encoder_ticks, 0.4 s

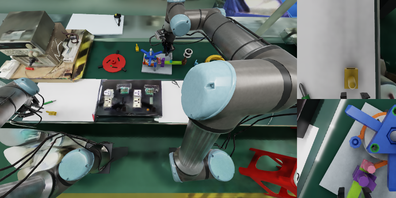R joints 95 -62 77 -104 -90 70, 655 -115 170, -2 0 -100, 91 42 -2, 24. L joints 127 -88 124 -126 -90 -52, 268 670 94, 0 0 -100, -100 2 0, 20. Camera 76 1 753, 38 0 -93, 1 -100 0
3130,1339,2929,868,1026,2849,24,3488,1045,3455,620,1024,1456,20

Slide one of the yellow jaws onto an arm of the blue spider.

3043,1173,3128,862,1038,2742,24,3488,1045,3455,620,1024,1456,20
